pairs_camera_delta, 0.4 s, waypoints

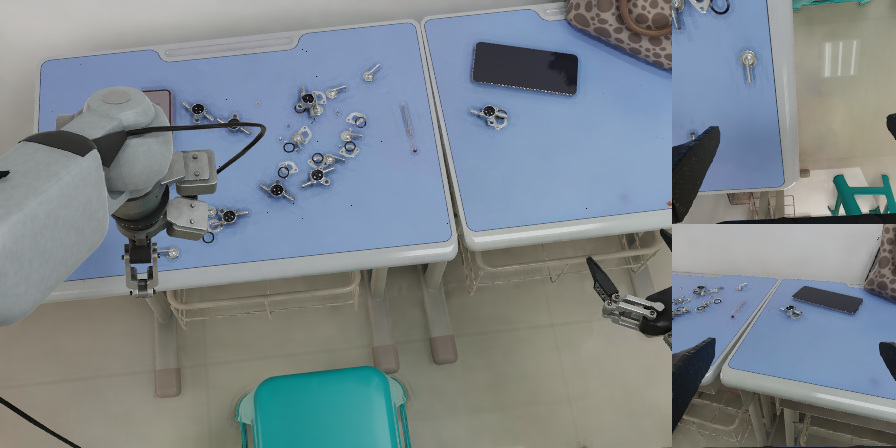R 345 24 1000, -37 -70 61, 93 -33 18, 100. L -243 44 1058, -16 41 90, 12 91 -39, 100. Camera 1095, 0 -39 -92

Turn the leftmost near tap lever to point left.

L: position x=-1 y=+3 z=-7 rotation rx=+0.0 ry=+0.0 rz=+0.1 grip=+1
